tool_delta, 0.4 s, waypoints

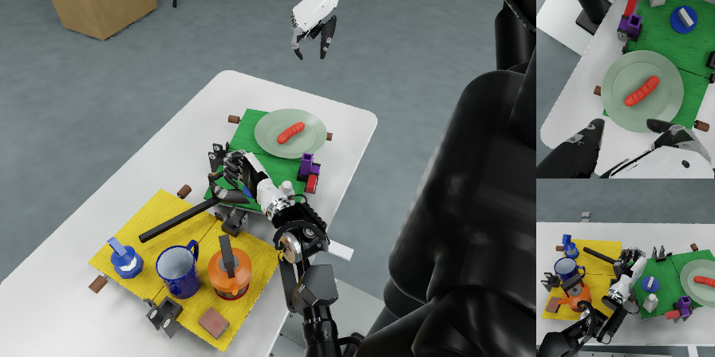R 99 448 741, 1 97 -26, -100 0 -6, 40, tips -17 115 200, -17 170 214, -29 117 165, -49 121 160, -70 124 156. L -122 589 485, -95 27 17, 18 0 98, 9, tips 20 114 205, 22 155 208, 30 114 157, 51 119 153, 72 124 149. Camera 697, 0 77 64, 100 0 0

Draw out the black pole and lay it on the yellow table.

R500500500500500500504t500500500i500500500 L504501499499501500491t500500500i500501500
